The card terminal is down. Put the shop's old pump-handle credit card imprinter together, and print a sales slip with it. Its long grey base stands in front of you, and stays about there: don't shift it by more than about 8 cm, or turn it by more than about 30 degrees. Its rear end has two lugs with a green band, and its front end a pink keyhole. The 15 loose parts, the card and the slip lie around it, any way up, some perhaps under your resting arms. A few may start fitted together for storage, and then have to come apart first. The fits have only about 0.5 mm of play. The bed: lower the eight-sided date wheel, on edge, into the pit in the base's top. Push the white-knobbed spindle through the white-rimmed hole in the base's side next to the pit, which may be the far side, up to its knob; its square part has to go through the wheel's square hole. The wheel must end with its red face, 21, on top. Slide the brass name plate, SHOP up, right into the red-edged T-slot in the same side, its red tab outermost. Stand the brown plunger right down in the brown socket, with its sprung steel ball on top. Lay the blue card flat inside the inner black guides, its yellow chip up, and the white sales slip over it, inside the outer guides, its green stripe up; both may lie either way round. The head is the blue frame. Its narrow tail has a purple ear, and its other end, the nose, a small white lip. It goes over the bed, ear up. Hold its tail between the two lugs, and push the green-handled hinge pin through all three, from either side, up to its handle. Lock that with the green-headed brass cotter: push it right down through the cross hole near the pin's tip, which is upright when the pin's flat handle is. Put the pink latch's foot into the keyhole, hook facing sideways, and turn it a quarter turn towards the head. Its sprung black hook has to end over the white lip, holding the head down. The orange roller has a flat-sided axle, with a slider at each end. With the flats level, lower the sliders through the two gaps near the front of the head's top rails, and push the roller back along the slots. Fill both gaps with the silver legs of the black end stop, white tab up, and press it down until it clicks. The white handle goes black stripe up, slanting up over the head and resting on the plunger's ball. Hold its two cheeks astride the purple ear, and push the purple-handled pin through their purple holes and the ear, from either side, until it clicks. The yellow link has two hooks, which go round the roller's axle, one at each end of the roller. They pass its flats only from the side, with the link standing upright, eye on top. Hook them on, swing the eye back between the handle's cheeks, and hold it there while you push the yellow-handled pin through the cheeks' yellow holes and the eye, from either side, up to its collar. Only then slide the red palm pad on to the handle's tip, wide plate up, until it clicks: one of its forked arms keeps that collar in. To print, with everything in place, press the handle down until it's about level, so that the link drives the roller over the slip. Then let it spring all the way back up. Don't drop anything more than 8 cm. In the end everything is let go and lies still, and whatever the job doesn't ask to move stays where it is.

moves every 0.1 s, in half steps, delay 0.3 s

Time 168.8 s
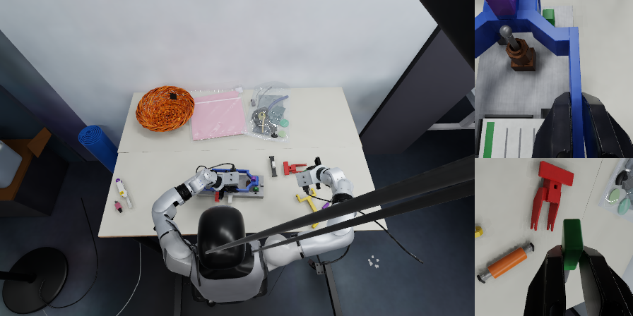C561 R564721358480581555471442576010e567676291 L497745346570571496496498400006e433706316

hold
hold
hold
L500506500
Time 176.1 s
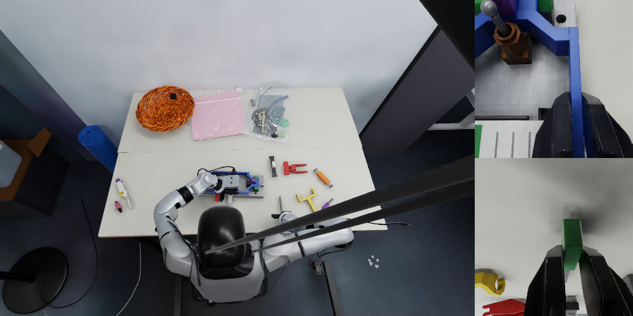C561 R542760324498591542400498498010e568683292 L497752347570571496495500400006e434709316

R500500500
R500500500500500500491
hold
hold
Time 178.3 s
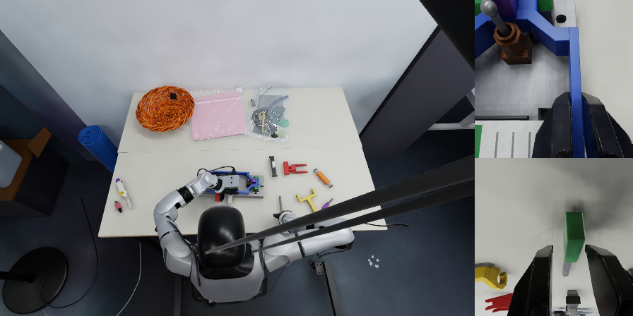C561 R543755325499589546400499500022e568681288 L497752347570571496495500400006e434709316

R487484488494522525500
R492494495497528531500
R495494498499532532500
R497494499498534530500
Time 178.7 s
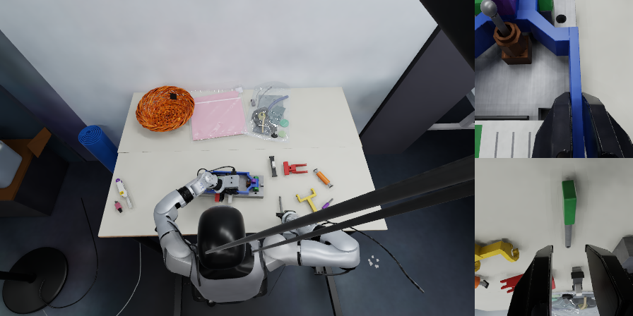C561 R543748322496589545401491509022e568678276 L497752347570571496495500400006e434709316

R497496499498534530500
R500496500498534530500
R500498500498536530500e493488494
R500498500498536530500e495486498
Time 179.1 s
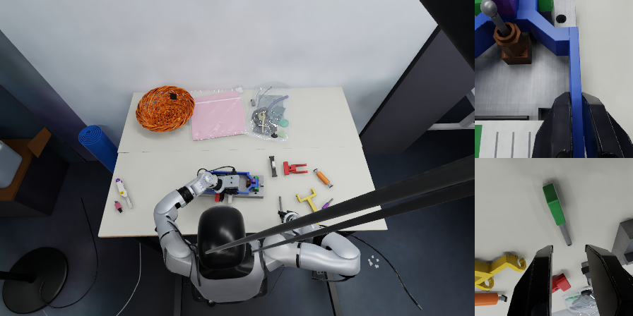C561 R542747321487587547409471530022e567677272 L497752347570571496495500400006e434709316

R500494504501534532500
R495488510504534533505
R500494504501536532505
R502494506502536529500
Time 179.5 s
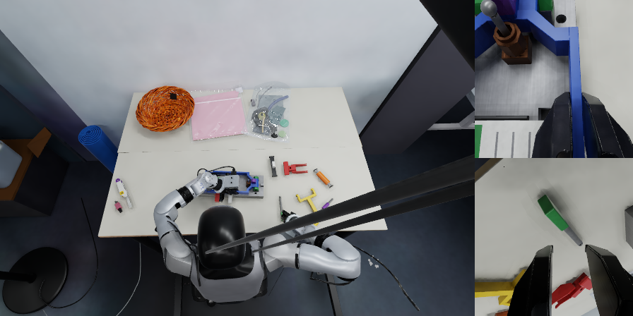C561 R542747320482585549422458546022e566675271 L497752347570571496495500400006e434709316

R502494506502536529500
R500494506503534531500
R498494505501534532500
R501498502501536532500
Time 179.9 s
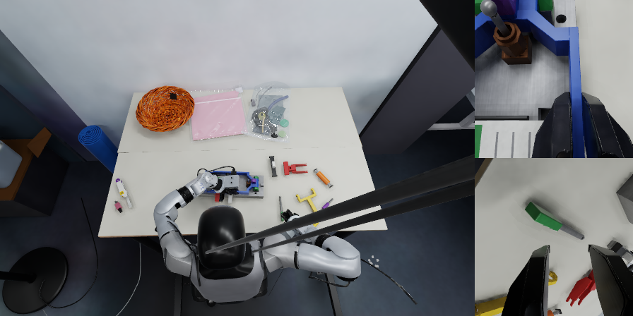C561 R542746320477581553444444562026e566674271 L497752347570571496495500400006e434709316

R504500500498538530500
R504500500498538530500
R504502499498536530500
R503502497498536530500
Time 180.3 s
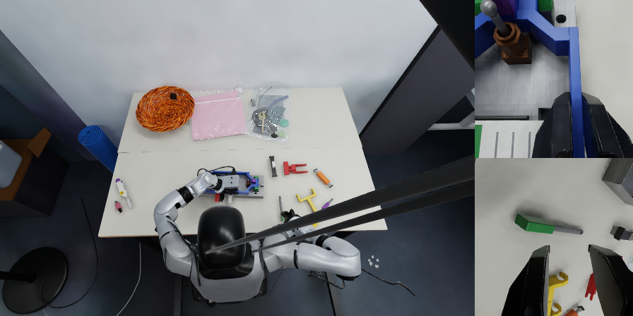C561 R541746321474576559469435570026e565673271 L497752347570571496495500400006e434709316

R503504497498536530500e502498516
R501504497497536533500e503498520
R502502499499536532500
R503496508503536531505
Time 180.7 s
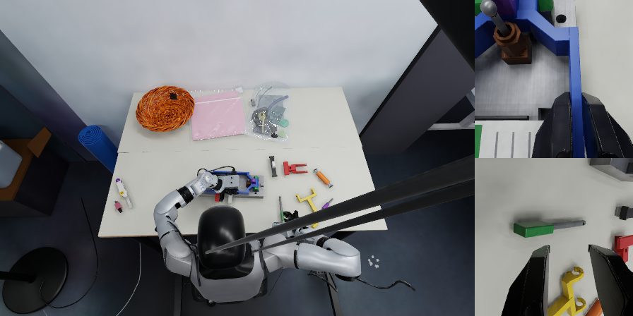C561 R541746320474572564493432573026e566673272 L497752347570571496495500400006e434709316

R504504499498536530505
R504506499498536530500
R504506499498536530500
R506504498498538530500
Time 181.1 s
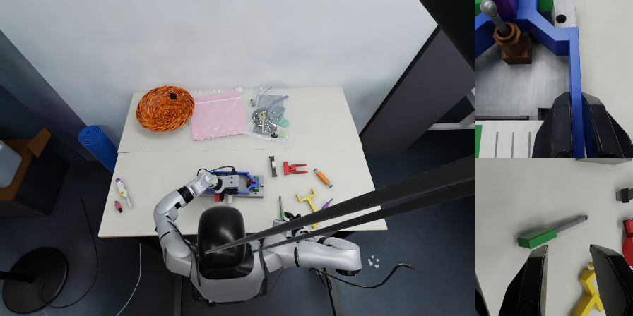C561 R541746320474568569520434572031e566674274 L497752347570571496495500400006e434709316

R506504498497538531500
R505506496497538533500
R505508496499536532500e507518531
R507508495498538530500
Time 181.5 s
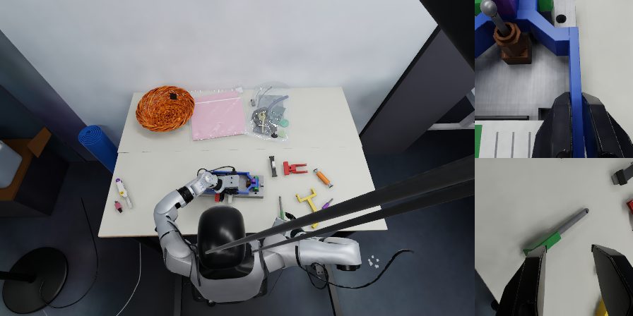C561 R541747320477563574549441565031e568677278 L497752347570571496495500400006e434709316

R507504502500538530500
R507500508502538529500
R510508498498538529500
R509508497498538529500
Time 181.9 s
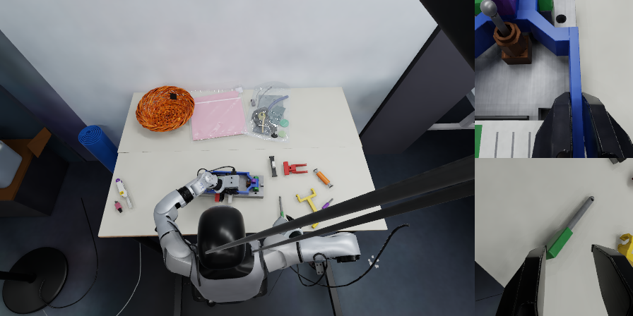C561 R540748320480559578569452554031e569680282 L497752347570571496495500400006e434709316

R509508497498538530500
R509508497498538530500
R509508497500538528500
R509508497500536528500e503534501
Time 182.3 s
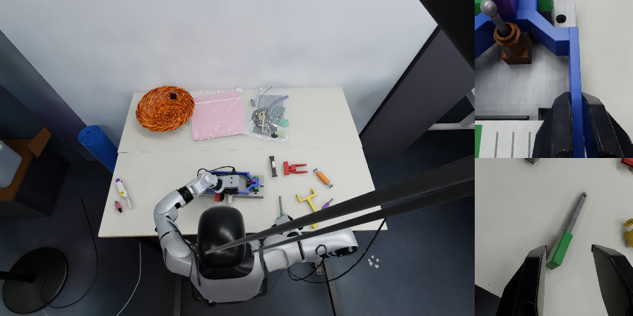C561 R540749319487557581588469536031e570686287 L497752347570571496495500400006e434709316

R510510498500536528500e503534497
R507504508503534526500
R500502513506530528500
R508506504501526521500
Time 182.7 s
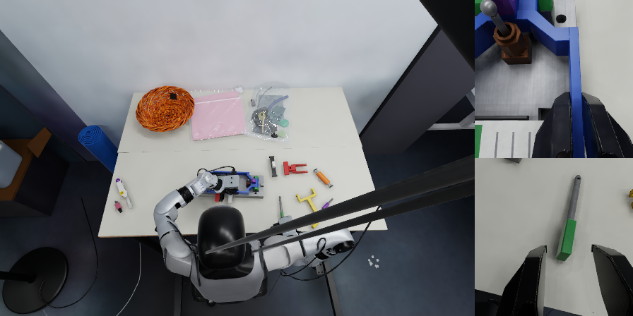C561 R542752317495558581597483518031e570692289 L497752347570571496495500400006e434709316

R506508500500522517500
R506506500499514509500
R506504498499508503500
R506502498
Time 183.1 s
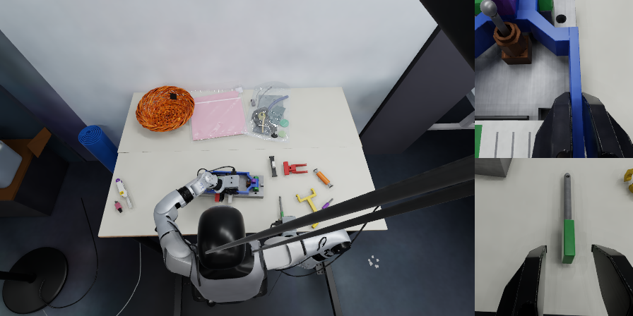C561 R541752319499555583600498502031e570697289 L497752347570571496495500400006e434709316

R503502497
R503504497
R500504496
R501502497
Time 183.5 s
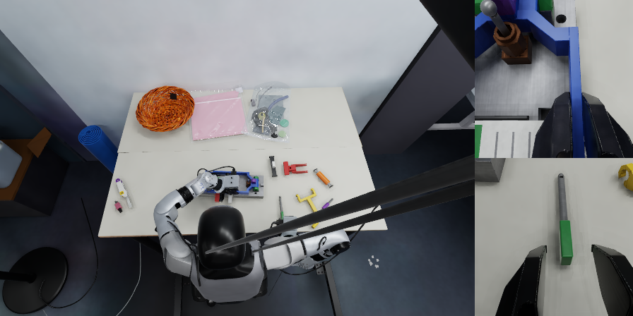C561 R542752319501555584600498500031e570698289 L497752347570571496495500400006e434709316

R503502497
hold
hold
hold
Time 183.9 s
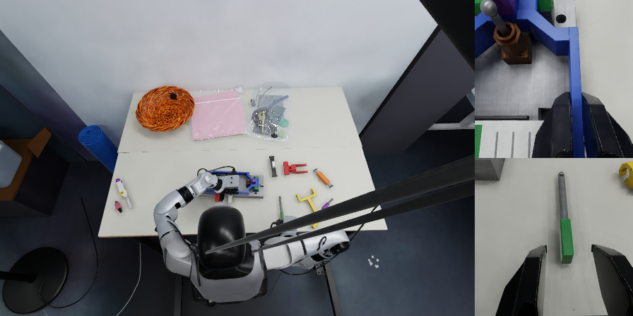C561 R542752319501555583600498500031e570698289 L497752347570571496495500400006e434709316

R502516512500498500500
R501528521501496502500
R500530523
R501524521
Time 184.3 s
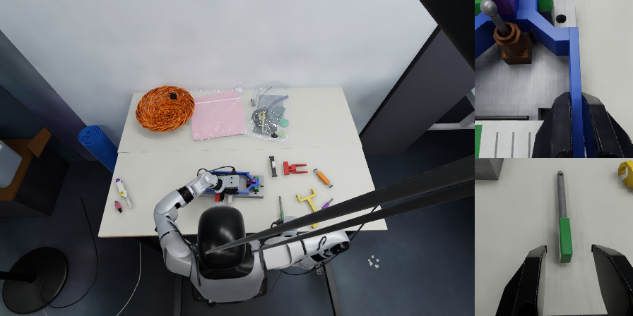C561 R542754320501556583600498500031e569699290 L497752347570571496495500400006e434709316

R501520521502498499500
R499516522
R500510517
R499508515
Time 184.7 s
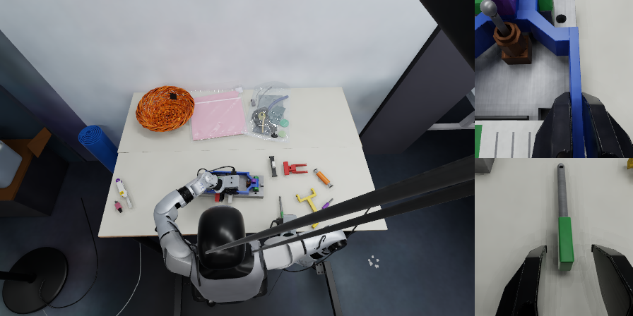C561 R542758323500556583600499501031e569701292 L497752347570571496495500400006e434709316

R497508516
R495508517
R498508518
R497506516
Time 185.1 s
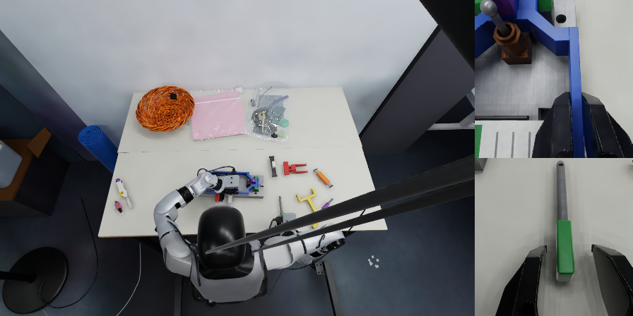C561 R542760325500556583600498502031e568703293 L497752347570571496495500400006e434709316

R498502511
R496500506
R495498504503500501469
R497498503502500499469
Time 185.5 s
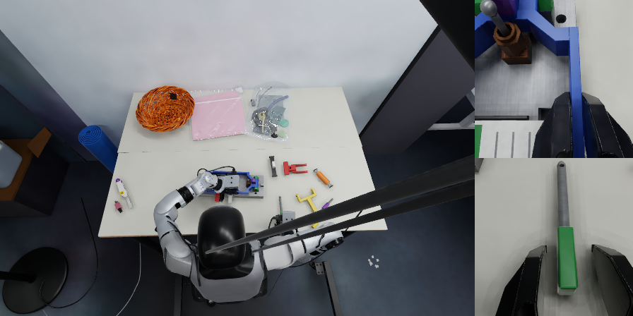C561 R542762327499556583600499502031e568704294 L497752347570571496495500400006e434709316

R497500503502500499484
R497500503500498500491
R496500501501498502491
R498500501500498500491
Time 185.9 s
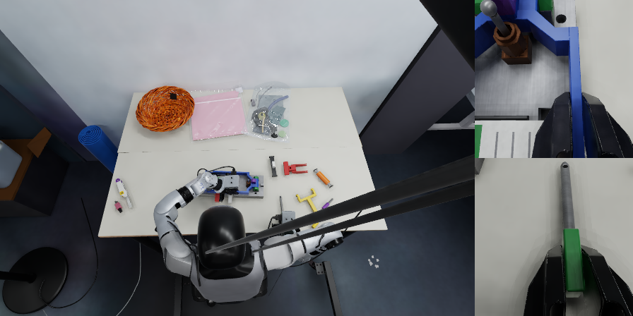C561 R542762327500555583600499501010e567704294 L497752347570571496495500400006e434709316

hold
hold
hold
hold
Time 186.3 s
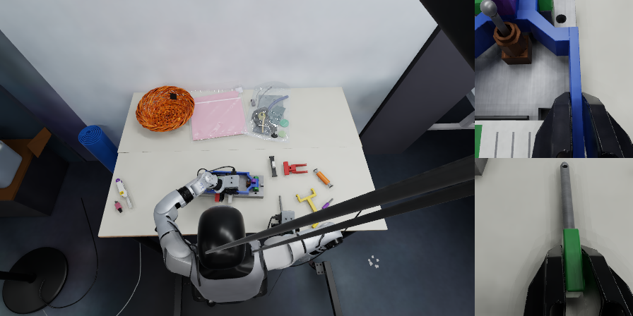C561 R542761327499555583600498502010e568702294 L497752347570571496495500400006e434709316

R500474500
R497448499501502502491
R468420499502502518491
R437412496503502531491
R416420497506504540491
R406434499508504546491
R403460502509506548491
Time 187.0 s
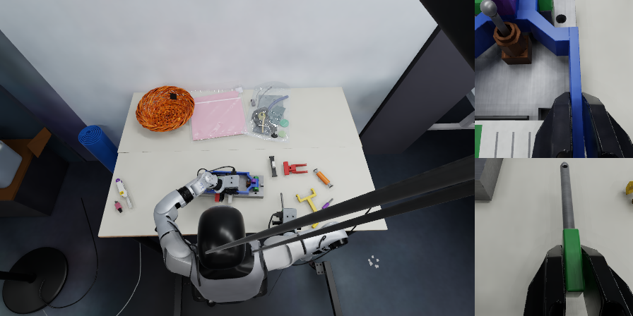C561 R540750327498554584600504499010e569698293 L497752347570571496495500400006e434709316

R412478505510506545491
R441488507510506533491
R463500509510506522491e485552493
R469510507509504518491e484548487
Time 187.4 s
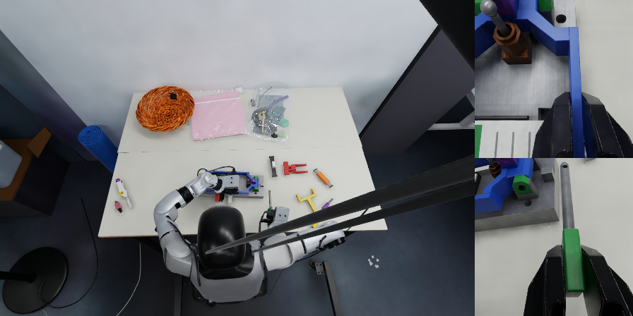C561 R523744326487551585595531496010e567703294 L497752347570571496495500400006e434709316

R465514509509502518491
R470508511510502515491
R479504508507502512491
R488504507505502509491
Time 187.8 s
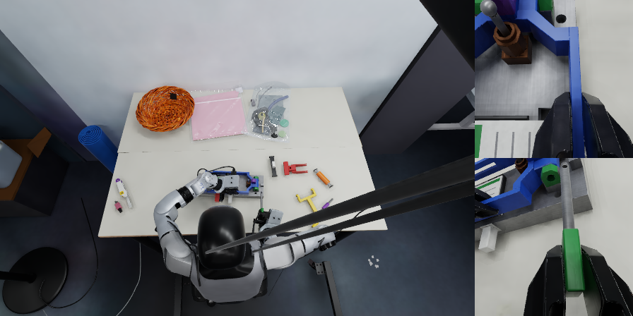C561 R516747327484546587590542494010e563714294 L497752347570571496495500400006e434709316

R489506506505500507491e497514486
R491508503503500508491e496514484
R491510505502502506491
R490508508505500507491
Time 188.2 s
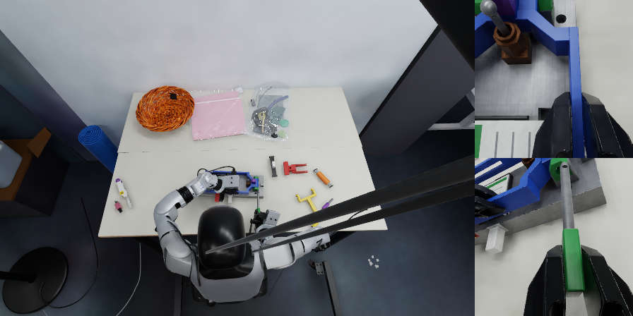C561 R515749327483544588589546495010e562718294 L497752347570571496495500400006e434709316

R492508507502500506491
R495504504
R494498502
R494496502
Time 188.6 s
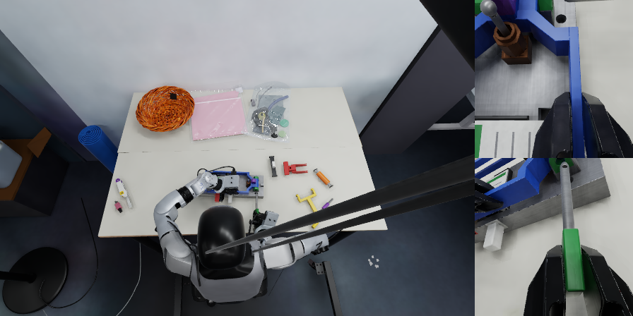C561 R514752328483543589588547495010e561720292 L497752347570571496495500400006e434709316

R494496502
R494494502
R494494502
R496494501
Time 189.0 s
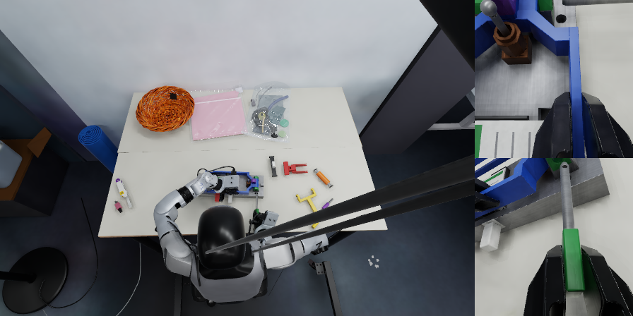C561 R514752328483543588588547494010e561720292 L497752347570571496495500400006e434709316

R496496501
R496496501
hold
hold
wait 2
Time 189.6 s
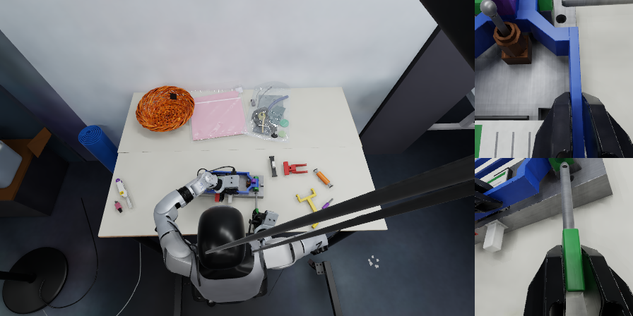C561 R513752328482543589587548494010e560720292 L497752347570571496495500400006e434709316

R499498503501500502491
R498496505501500504491
R498496505
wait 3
R503502501
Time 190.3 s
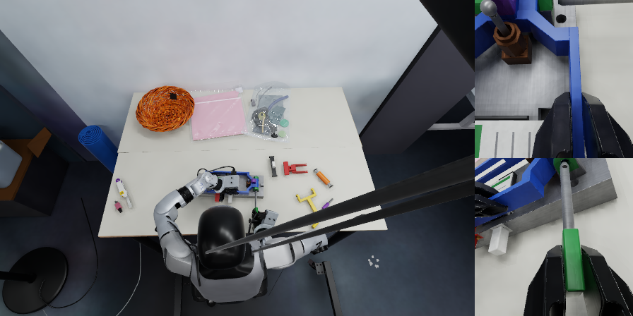C561 R513751329481542589587550495010e560720293 L497752347570571496495500400006e434709316

R503504501
R503504501
R502504499
hold
hold
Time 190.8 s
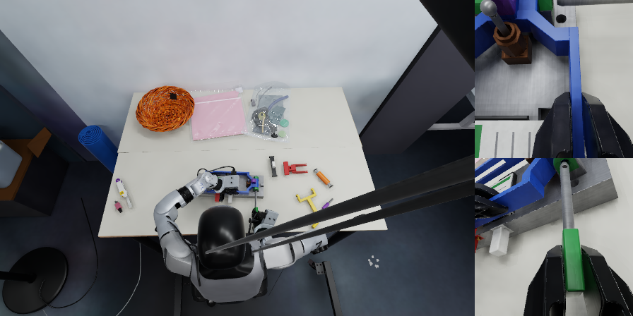C561 R513751329481542589586550495010e560720293 L497752347570571496495500400006e434709316

R503502501497500499491
R503502503
R502504506
R502502506
R502500506
R501500504
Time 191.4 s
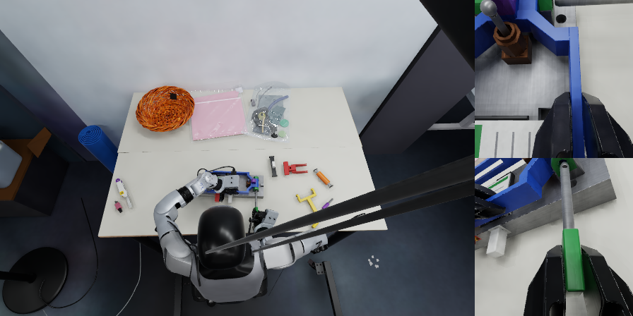C561 R513751330481543588586550494010e560719293 L497752347570571496495500400006e434709316

hold
hold
hold
hold
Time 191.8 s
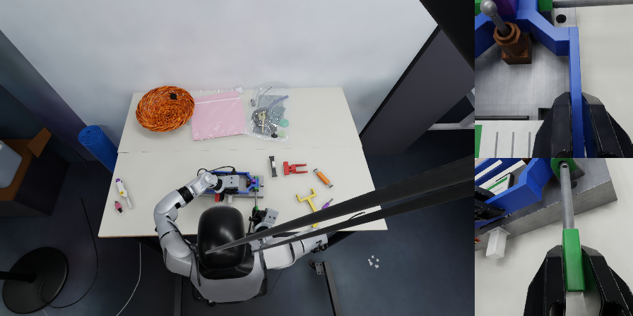C561 R513751330481543588586550494010e560719294 L497752347570571496495500400006e434709316

R502500506
R502500512
R503500514
R503500514
R503500514
R503500514502502499491
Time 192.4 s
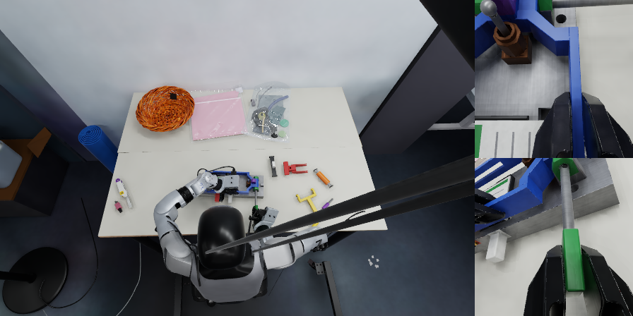C561 R513751332481543588586550495010e560719295 L497752347570571496495500400006e434709316

R503502514
R504502516
R503500520
R504500518
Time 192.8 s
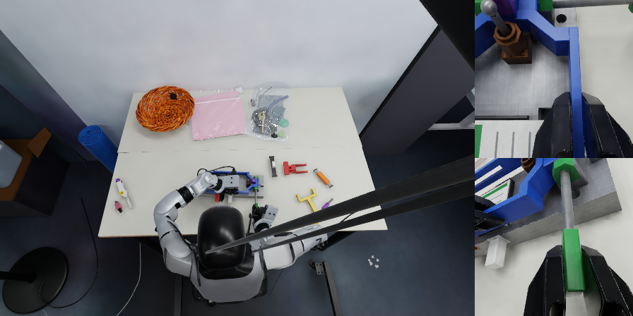C561 R513751334481542589586550495010e560718297 L497752347570571496495500400006e434709316

R504500516
R505500513500502496491
R504500511
R505500509500502494491
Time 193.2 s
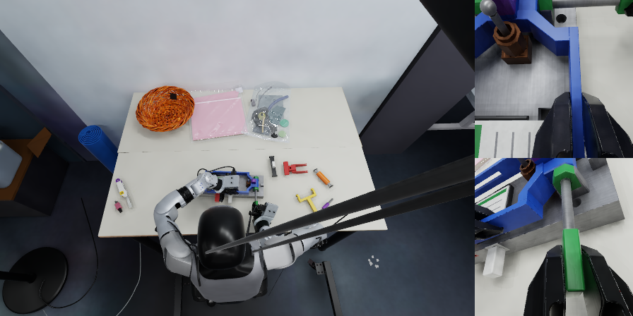C561 R513751336481542589586550495010e560717298 L497752347570571496495500400006e434709316

R505500509500502494491
R505500507500502494491
R505500507500502494491
R505500507500502494491
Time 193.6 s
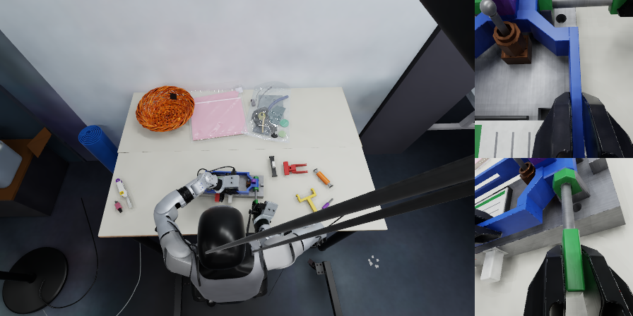C561 R513751337482543589588548495010e560717299 L497752347570571496495500400006e434709316

R505500507500502494491
R505500507500502494491
R505500507500502494491
R503500508500502494491
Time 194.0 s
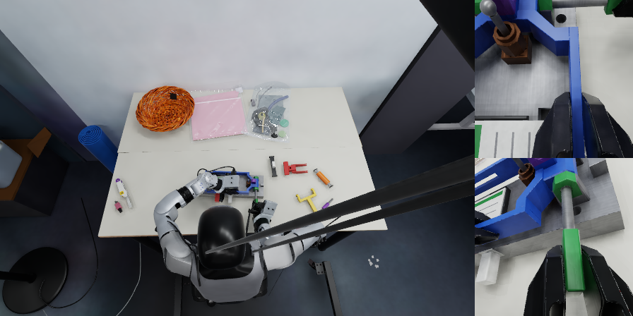C561 R513751338483543589589545495010e559716300 L497752347570571496495500400006e434709316

R502500506500502494491
R502500506
R502500506500502496491
R502500506500502494491
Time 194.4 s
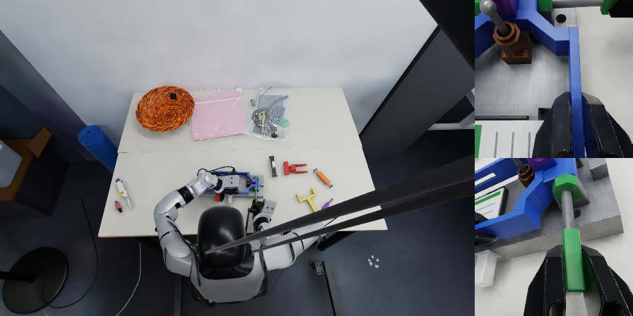C561 R513751339484544588590542495010e559716300 L497752347570571496495500400006e434709316

R503500508500502494491
R503500508
R502500506500502496491
R503500508500502494491
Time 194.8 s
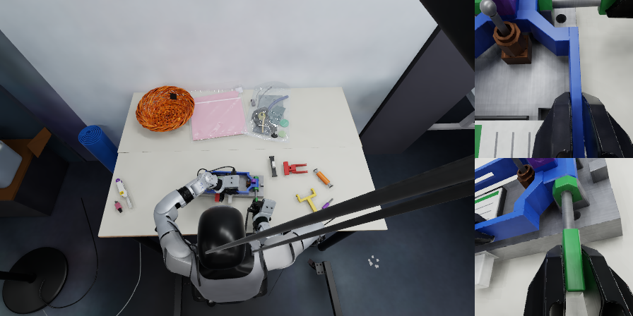C561 R513752339486544588592540495010e559716301 L497752347570571496495500400006e434709316

R503500508500502494491
R503500508500502494491
R502498506
R502498506500502494491
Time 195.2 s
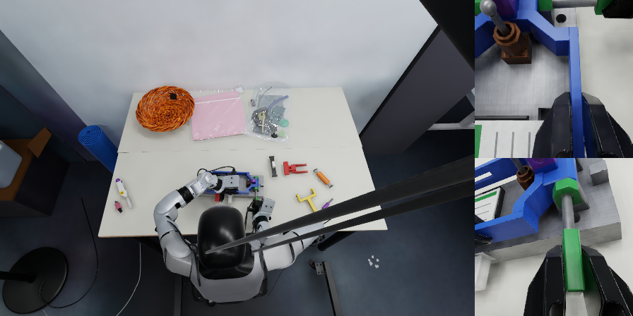C561 R514752340487545588593537495010e559716302 L497752347570571496495500400006e434709316

R502500506500502494491
R503500508
R503498508500502496491
R503498508500502494491
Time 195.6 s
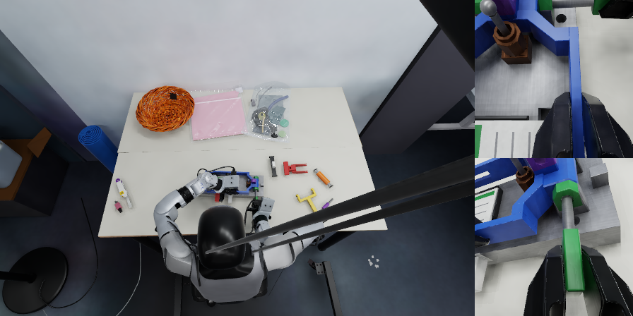C561 R514752341488545588594534495010e558715302 L497752347570571496495500400006e434709316

R503498509500502494491
R501498508500502494491
R501498508
R503498508502502495491
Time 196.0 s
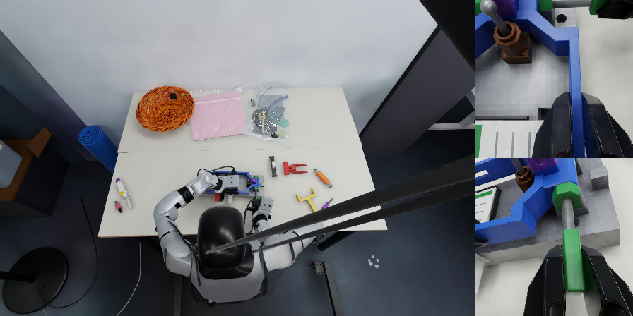C561 R514752341490546588595531495010e558715303 L497752347570571496495500400006e434709316

R503498508
R502498506
R502500506
R502498506
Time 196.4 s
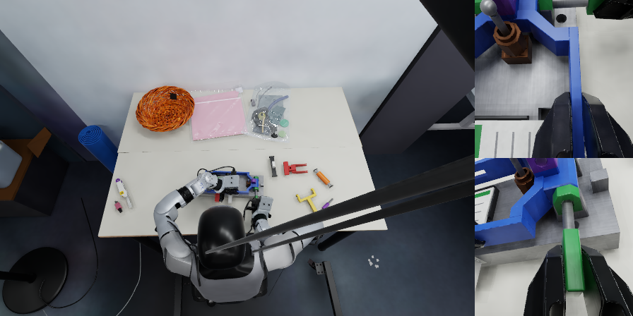C561 R514752342491546588595529495010e558715303 L497752347570571496495500400006e434709316

R502498506
R501498504
hold
R501500504499500498491
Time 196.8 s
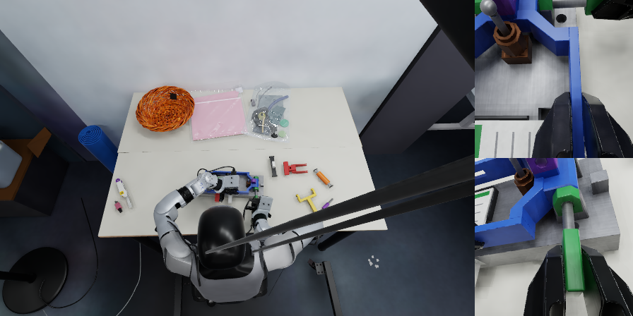C561 R514752342491546588596529495010e558715304 L497752347570571496495500400006e434709316

R501500504
R501500504500500496491
R503500503500500494491
R502500506500500494491
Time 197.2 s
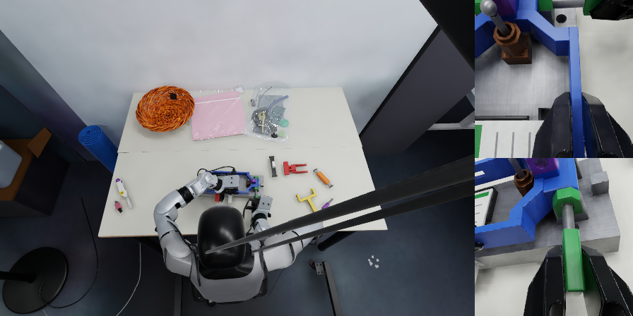C561 R514752342492546588596528494010e557715304 L497752347570571496495500400006e434709316

R501500504
R501500504500500496491
R501500504500500494491
R502500506500500494491
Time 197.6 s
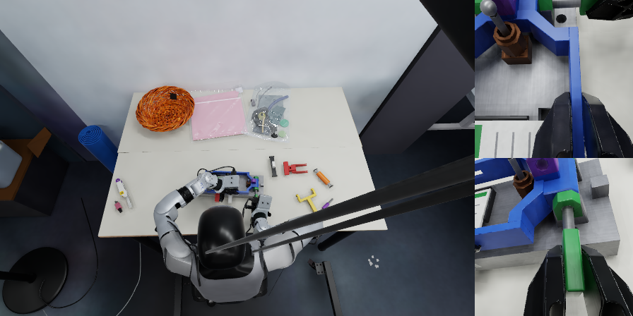C561 R514752343493546588597525495010e557714305 L497752347570571496495500400006e434709316

R502500506500502494491
R502498506500500494491
R502498506500500494491
R502500506e502502495
